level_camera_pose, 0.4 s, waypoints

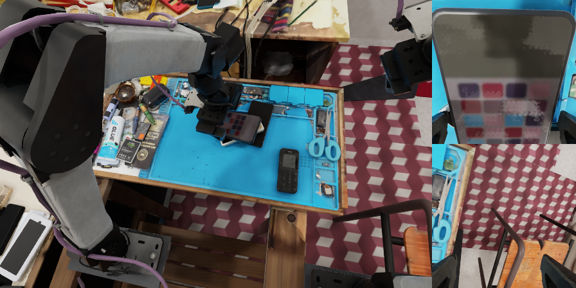R 310 348 255, 25 95 20, 96 -27 10, 68. L -16 524 285, 21 98 -8, 38 -1 93, 88. Camera 560, -7 92 39, 100 8 0
R578587314525595520596473510068 L496631321521598492538499593088

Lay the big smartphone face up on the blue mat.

R578587314524595521596474509069 L496630321520598492539499592064
